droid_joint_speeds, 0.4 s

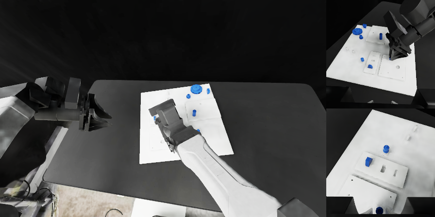R joints 34 118 83 -13 0 0, 423 35 39, 56 37 -74, 56 -83 0, 22. L joints 16 108 100 -75 56 80, 389 243 176, 30 -78 -56, -93 -37 2, 31. Camera 188 -39 598, 53 17 -83, 13 -98 -12

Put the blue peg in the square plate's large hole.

[-0.09, -0.06, 0.33, -0.47, -0.02, -0.01, 0.69, 0.00, 0.00, 0.00, 0.00, 0.00, 0.00, 0.57]
